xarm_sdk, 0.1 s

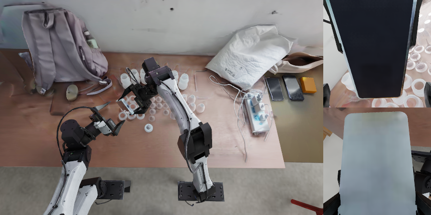R 334 103 215, -32 80 -51, -64 -58 -50, 73. L 309 154 190, 74 -65 -20, -63 -55 -55, 98. Camera 66 -42 887, 36 0 -93, 2 -100 1
right.set_servo_cartesian([333.6, 102.9, 215.4, -135.4, 44.2, -13.3])
right.set_gripper_position(629)
left.set_servo_cartesian([309.3, 154.4, 190.3, -109.8, -54.5, -114.9])
left.set_gripper_position(846)

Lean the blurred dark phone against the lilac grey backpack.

right.set_servo_cartesian([333.5, 102.9, 215.6, -135.3, 44.2, -13.2])
right.set_gripper_position(273)
left.set_servo_cartesian([323.8, 146.9, 177.5, -113.0, -56.8, -110.7])
left.set_gripper_position(850)
